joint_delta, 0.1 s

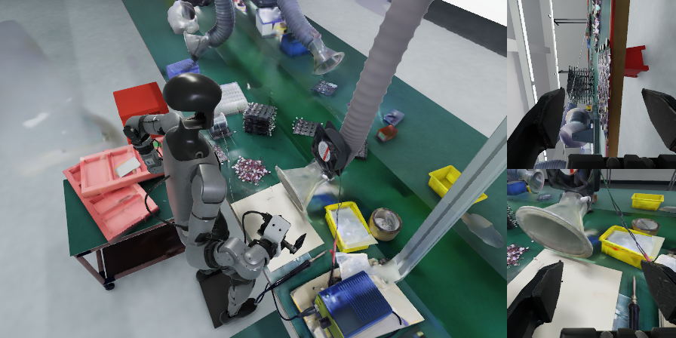R joints 15 -17 -71 -39 24 48 80, 171 -279 162, 89 39 -25, 39 -92 -3, 80. L joints 49 51 -28 6 59 5 82, 52 217 9, 97 -26 -4, -4 0 -100, 79. Camera -109 -632 892, 28 60 -74, 90 -43 0

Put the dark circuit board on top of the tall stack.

L502499497487507505480501
